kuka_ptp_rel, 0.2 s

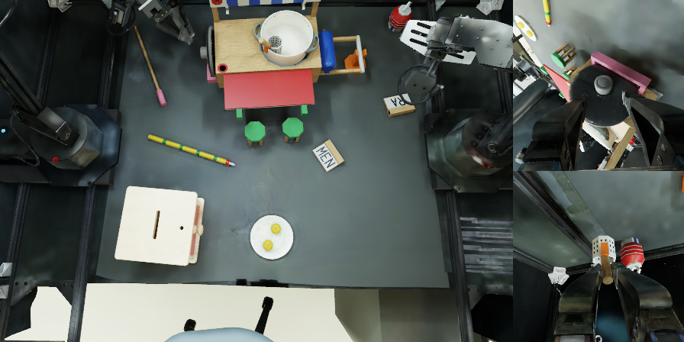R joints -40 -20 54 -36 53 -85, 232 -354 114, 46 -19 -87, 37 93 0, 10. L joints 67 14 20 135 -81 70, 235 196 127, -52 -54 -66, 77 5 -64, 39. Camera -239 26 818, 22 1 -97, 2 -100 -1

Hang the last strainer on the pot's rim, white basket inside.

R: PTP_REL {A1 5.34, A2 0.51, A3 -4.24, A4 1.30, A5 3.32, A6 -1.76}
R: GRIP(0.0)
L: GRIP(39.4)
